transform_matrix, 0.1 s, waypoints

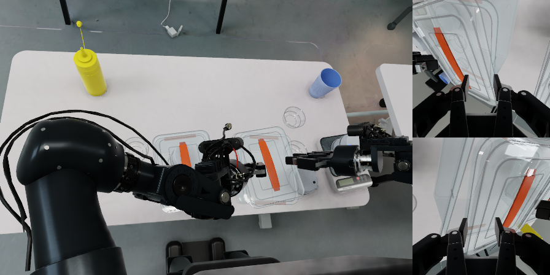R 322 -174 181, 26 59 -77, -32 80 51, 42. L 303 -34 184, 36 -56 -75, 10 82 -56, 41. Camera 138 200 851, 34 -18 -92, -7 -98 17
right matrix: -0.911 -0.315 0.264 0.322 -0.108 0.803 0.586 -0.174 -0.397 0.506 -0.766 0.181; gripper: 0.042
left matrix: -0.929 0.100 0.357 0.303 -0.126 0.820 -0.558 -0.034 -0.348 -0.563 -0.749 0.184; gripper: 0.041

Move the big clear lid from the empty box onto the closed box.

right matrix: -0.904 -0.359 0.233 0.316 -0.148 0.773 0.618 -0.126 -0.402 0.524 -0.751 0.193; gripper: 0.040
left matrix: -0.919 0.087 0.385 0.307 -0.155 0.817 -0.555 0.000 -0.363 -0.569 -0.738 0.195; gripper: 0.040
